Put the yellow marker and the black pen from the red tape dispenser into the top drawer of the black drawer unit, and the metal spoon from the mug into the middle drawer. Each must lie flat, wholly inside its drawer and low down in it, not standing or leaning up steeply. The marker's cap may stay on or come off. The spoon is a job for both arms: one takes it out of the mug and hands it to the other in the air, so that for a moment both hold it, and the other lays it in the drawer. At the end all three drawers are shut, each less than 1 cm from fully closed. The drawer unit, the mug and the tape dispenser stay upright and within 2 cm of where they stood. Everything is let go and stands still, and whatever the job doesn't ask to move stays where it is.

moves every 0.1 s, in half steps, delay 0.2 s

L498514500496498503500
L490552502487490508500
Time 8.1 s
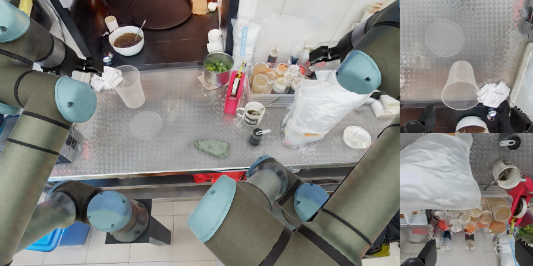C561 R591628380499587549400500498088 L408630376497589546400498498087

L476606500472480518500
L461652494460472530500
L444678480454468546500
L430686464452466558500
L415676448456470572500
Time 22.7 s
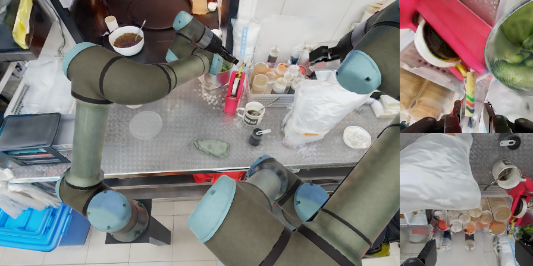C561 R591628380499587549400500498088 L538689450574568503472526592027

L518528499502504500500
L518526497
L516524498
L514518498
L514516498500502502500
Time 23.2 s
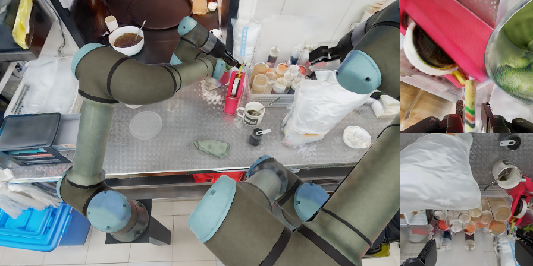C561 R591628380499587549400500498088 L542695450574568503474524594024

L516516500
L516516500
L516516502
L516514502
L512508500
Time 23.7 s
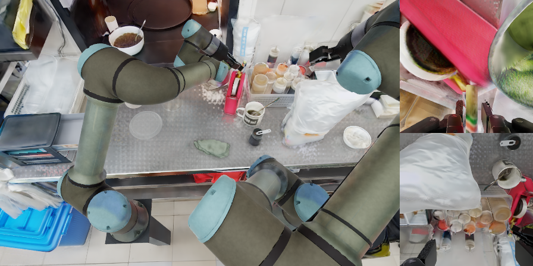C561 R591628380499587549400500498088 L545698449573568502475524594024

L504504499
L500500500502500500475
L500500500502500500475
L500502500500500500477
L500502500500500500485
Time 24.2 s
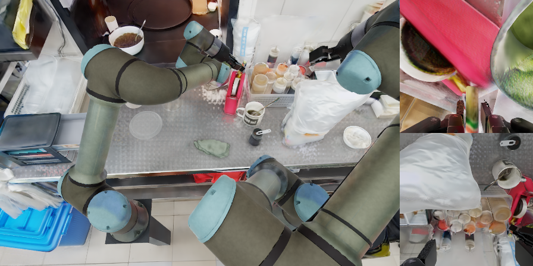C561 R591628380499587549400500498088 L547700450573568502475524594023

L500500500500500500485
L500500500500500500485
hold
hold
hold
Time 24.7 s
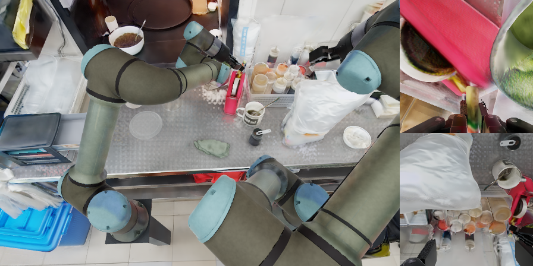C561 R591628380499587549400500498088 L547700450573568502475524594015

hold
L498492500503498493490
L496484503504496487490
L492474503507496479490
L490468504508496474490
L492476501507496479490
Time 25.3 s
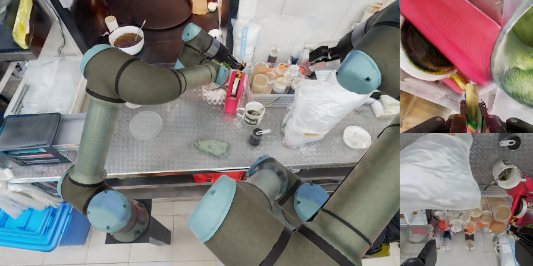C561 R591628380499587549400500498088 L546698450576564505475523594015

L492476501505496483490
L492472499504496487490
L490470500504496487490
L491468497502498490490
L492462499504498489490
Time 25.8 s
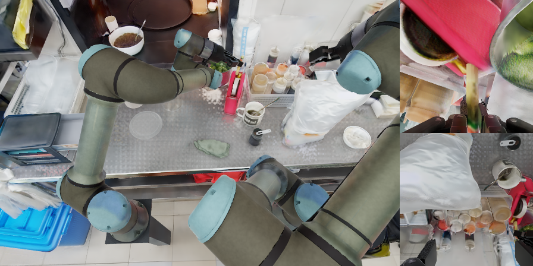C561 R591628380499587549400500498088 L545693450584553510475522594015

L491460497504498489490
L491462497504498487490
L493468497503498491490
L493468497503498491490
L493468497503498493490
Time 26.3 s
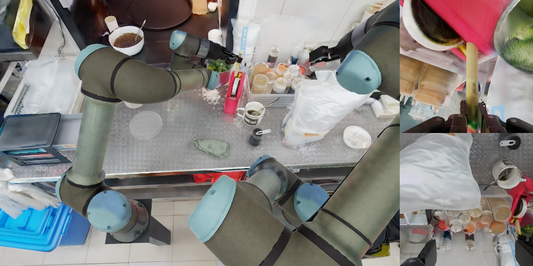C561 R591628380499587549400500498088 L543685450589545513475522594015

L495464497503500491490
L495462495
L497462494
L497460492
L497466492
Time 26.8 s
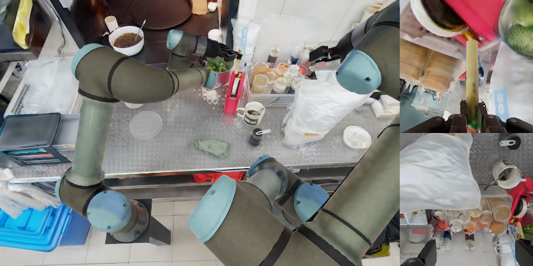C561 R591628380499587549400500498088 L542679449590540514476522595015

L497464492
L499464492
L499464492
L499476494
L500486498
